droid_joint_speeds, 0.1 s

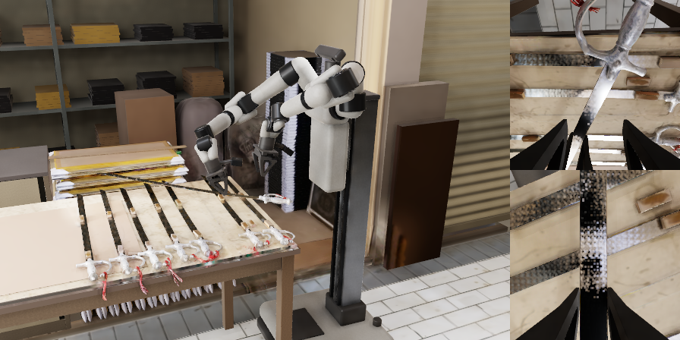R joints -51 19 -55 -75 -15 -30 -90, 424 14 96, -34 16 -93, 37 93 3, 23. L joints -91 51 -98 -130 -34 -10 -59, 289 45 169, 20 0 -98, 0 100 0, 46. Camera 934 1689 819, -33 -88 -34, -94 35 0

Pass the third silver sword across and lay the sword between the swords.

[-0.43, -0.13, -0.48, 0.45, 0.21, -0.52, 0.11, 0.99, 0.21, -0.42, 0.00, 0.17, -0.02, 0.27, -0.07, 0.50]
